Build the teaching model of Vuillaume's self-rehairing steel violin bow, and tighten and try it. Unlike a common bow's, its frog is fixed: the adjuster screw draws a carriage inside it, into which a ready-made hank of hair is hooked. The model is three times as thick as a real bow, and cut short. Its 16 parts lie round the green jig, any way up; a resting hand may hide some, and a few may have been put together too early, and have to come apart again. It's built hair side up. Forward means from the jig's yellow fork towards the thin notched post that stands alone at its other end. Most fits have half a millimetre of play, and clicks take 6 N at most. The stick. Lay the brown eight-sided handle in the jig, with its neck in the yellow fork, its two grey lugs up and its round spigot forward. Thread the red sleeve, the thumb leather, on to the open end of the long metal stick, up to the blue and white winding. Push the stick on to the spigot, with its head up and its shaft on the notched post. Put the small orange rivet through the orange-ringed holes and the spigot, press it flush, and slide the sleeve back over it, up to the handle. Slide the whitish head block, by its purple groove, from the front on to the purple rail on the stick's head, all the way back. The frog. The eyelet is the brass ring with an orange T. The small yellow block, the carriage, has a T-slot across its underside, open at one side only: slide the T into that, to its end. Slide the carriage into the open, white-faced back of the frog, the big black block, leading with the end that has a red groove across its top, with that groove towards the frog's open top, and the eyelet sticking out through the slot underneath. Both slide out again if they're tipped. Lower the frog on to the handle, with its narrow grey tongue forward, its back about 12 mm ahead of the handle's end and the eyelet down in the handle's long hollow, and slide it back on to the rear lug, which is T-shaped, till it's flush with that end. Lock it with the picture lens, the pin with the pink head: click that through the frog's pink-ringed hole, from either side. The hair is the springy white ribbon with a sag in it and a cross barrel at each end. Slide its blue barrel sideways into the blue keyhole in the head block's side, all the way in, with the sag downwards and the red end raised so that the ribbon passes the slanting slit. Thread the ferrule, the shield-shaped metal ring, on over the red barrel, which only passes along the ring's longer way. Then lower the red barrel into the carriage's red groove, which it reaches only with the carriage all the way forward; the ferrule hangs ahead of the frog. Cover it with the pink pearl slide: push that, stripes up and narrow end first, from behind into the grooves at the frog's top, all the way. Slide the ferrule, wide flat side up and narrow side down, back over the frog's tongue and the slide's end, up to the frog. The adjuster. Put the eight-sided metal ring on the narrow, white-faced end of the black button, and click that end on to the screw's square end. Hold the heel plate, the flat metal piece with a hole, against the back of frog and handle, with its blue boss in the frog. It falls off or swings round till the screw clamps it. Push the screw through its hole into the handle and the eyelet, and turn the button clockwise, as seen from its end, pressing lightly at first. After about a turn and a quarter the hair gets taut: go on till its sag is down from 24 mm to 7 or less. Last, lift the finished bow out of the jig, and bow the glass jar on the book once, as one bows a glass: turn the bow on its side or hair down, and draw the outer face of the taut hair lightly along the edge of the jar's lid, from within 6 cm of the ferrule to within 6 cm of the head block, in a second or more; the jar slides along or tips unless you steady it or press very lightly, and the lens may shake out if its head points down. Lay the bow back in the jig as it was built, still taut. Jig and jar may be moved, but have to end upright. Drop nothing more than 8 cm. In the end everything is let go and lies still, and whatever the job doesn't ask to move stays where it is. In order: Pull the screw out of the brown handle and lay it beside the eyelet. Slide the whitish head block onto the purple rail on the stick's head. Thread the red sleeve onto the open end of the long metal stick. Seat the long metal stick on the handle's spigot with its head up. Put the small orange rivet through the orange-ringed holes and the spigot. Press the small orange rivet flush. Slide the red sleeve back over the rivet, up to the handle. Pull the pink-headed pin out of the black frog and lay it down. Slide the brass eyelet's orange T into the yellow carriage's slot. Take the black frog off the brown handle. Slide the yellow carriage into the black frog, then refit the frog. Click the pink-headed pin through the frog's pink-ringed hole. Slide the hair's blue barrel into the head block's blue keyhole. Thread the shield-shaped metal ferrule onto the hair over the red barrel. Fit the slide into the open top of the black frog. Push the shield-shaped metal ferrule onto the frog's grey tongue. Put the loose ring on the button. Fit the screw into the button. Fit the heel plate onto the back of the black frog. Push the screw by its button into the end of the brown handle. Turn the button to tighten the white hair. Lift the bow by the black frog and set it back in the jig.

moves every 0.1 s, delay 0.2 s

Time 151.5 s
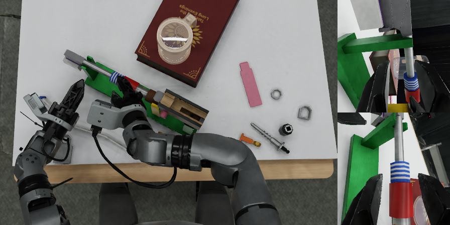C579 R470708306460548578533428561040e526670261 L451713309543509590516401502028e442686232

R494497499503498500500 L511494506502498490500
R494496499503498500500 L511493506502498490500
R495496499503498500500 L508494505502499492500
R495496499503498500500 L506495504502500495500
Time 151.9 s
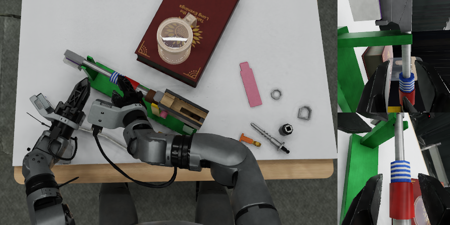C579 R470709306460548578533428561040e526670261 L454713310541504591506400502028e445687232

R494496499502498500500 L504495503501500497500
R494496499502498500500 L505495503
R494496499502498500500 L505494503
R494496499503498500500 L505494503502501498500
